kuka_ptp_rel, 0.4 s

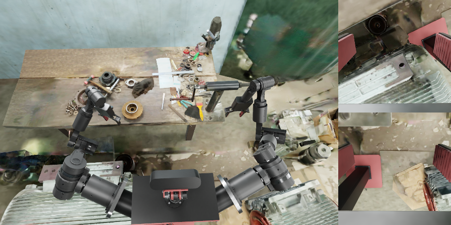R joints -69 61 126 -112 44 142 16, 450 -431 153, 3 1 -100, -2 -100 -1, 86. L joints 41 75 -85 -95 -46 129 -25, 449 365 126, -2 -9 -100, -42 -91 9, 86. Camera -136 30 1343, 47 -3 -88, -4 -100 1

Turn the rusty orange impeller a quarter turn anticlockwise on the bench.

R: PTP_REL {A1 0.05, A2 0.27, A3 -0.17, A4 -0.23, A5 -0.13, A6 0.03, A7 0.24}
L: PTP_REL {A1 -8.26, A2 3.26, A3 9.08, A4 16.15, A5 2.67, A6 -13.55, A7 20.95}
